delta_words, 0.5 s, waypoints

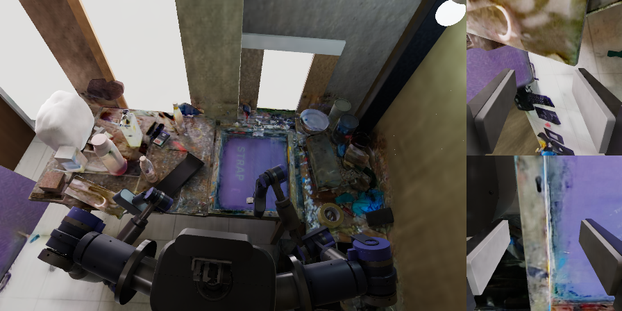R 144 1286 506, 0 100 2, 9 -2 100, 52. L -519 1276 489, -65 75 7, 69 63 -36, 40. Camera 1371, 2 85 53, 100 -2 0

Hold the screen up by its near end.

R left 6 down 16 near 6 ccw 2 L left 2 away 2 close 1
